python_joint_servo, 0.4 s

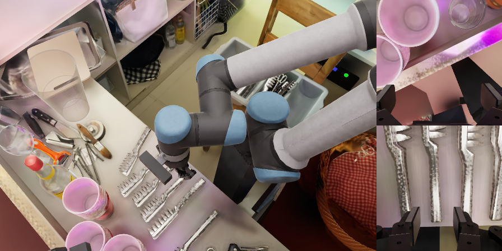R joints -208 -114 143 -119 -90 -42, 113 -191 134, 0 0 -100, 99 -11 0, 34. L joints -203 -118 116 -88 -91 18, 65 160 318, -1 1 -100, -86 50 1, 85. Camera -89 10 960, 28 -36 -89, -79 -62 0
right.servo_j([-3.633, -1.986, 2.487, -2.075, -1.566, -0.729])
right.gripper.move(0.034)
left.servo_j([-3.545, -2.052, 2.032, -1.544, -1.580, 0.312])
left.gripper.move(0.085)

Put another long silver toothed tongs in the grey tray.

right.servo_j([-3.109, -1.749, 2.331, -2.149, -1.568, -0.196])
